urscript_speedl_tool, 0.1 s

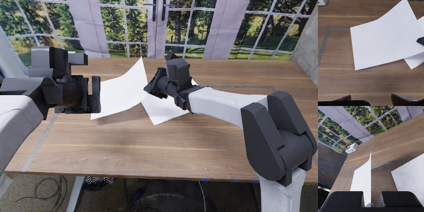R -55 474 538, -55 33 76, 71 66 23, 1. L -225 417 385, 1 69 73, 100 -1 -1, 74. Camera 629, -1 73 69, 100 1 0

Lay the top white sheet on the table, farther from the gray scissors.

speedl(in_tool([-0.146, -0.195, 0.121, 0.00, 0.00, 0.00]), a=5) # right
rq_move(255) # right
speedl(in_tool([0.000, 0.000, 0.000, 0.00, 0.00, 0.00]), a=5) # left
rq_move(0) # left
